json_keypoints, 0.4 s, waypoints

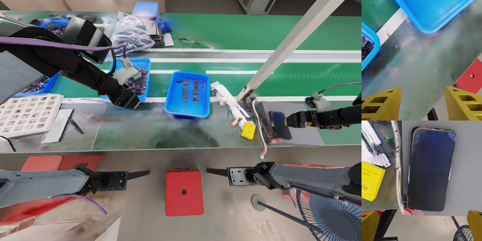R 213 -548 150, 23 -1 -97, -7 -100 0, 93. L 297 169 232, 20 -34 -92, -73 -68 9, 45. Camera 52 -2 560, 41 -3 -91, -3 -100 2
{"right": {"points": [185.4, -545.8, 267.2, 216.5, -491.2, 150.4, 208.8, -603.9, 150.3]}, "left": {"points": [273.7, 209.9, 342.0, 273.7, 147.3, 234.6, 321.2, 191.6, 228.6]}}

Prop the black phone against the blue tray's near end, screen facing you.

{"right": {"points": [183.9, -547.0, 263.8, 212.1, -491.6, 146.7, 205.0, -604.4, 146.1]}, "left": {"points": [280.7, 195.7, 344.0, 275.2, 128.2, 239.7, 326.5, 167.6, 231.9]}}
